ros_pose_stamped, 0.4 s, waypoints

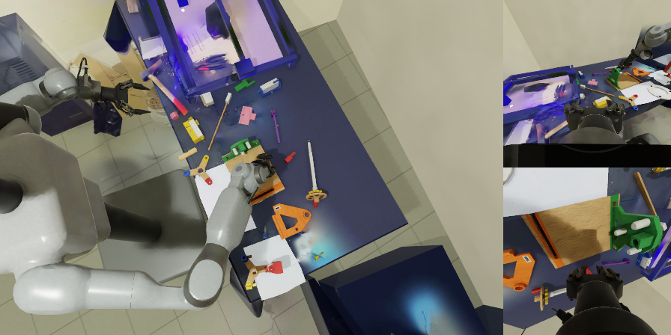R 669 -8 70, 47 25 -85, 5 95 31, 34. L 305 338 209, 80 -20 -56, -26 -96 -4, 89. Camera 461 -308 1344, 9 23 -97, 93 -36 0
right_pose: {position: {x: 0.6694, y: -0.0084, z: 0.0696}, orientation: {x: 0.062, y: 0.959, z: 0.148, w: 0.233}}
right_gripper: {position: 0.0344}
left_pose: {position: {x: 0.3046, y: 0.3384, z: 0.2089}, orientation: {x: 0.874, y: -0.127, z: 0.466, w: 0.044}}
left_gripper: {position: 0.0894}

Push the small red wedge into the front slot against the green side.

right_pose: {position: {x: 0.6953, y: -0.0229, z: 0.0457}, orientation: {x: -0.123, y: 0.917, z: 0.087, w: 0.369}}
right_gripper: {position: 0.0338}
